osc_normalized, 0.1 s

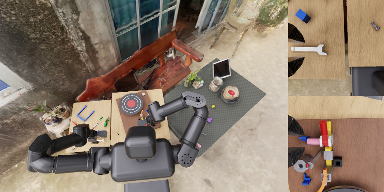R 303 -86 127, 20 8 -98, 95 25 21, 22. L 212 372 62, 0 -1 -100, -100 5 0, 28. Camera -93 -20 1300, 49 -3 -87, -9 -100 -2

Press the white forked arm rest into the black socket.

[0.000, 0.000, 0.000, 0.000, 0.000, 0.000, 0.54, 0.003, -0.011, -0.029, 0.000, 0.000, 0.000, 0.42]
